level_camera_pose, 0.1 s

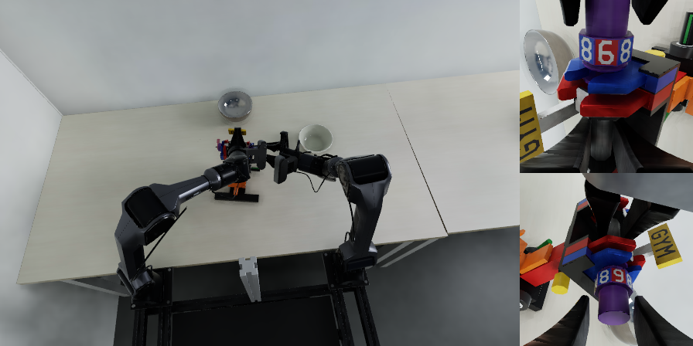R 1 841 537, -86 23 45, 5 -85 53, 32. L -88 837 542, -10 70 71, -6 71 -70, 16. Camera 998, -1 88 47, 100 1 0
R500710384414523545505415553032 L478709385490570571494571430016

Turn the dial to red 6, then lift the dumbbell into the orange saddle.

R500710384414523545505415553012 L478709386490570571494571430000
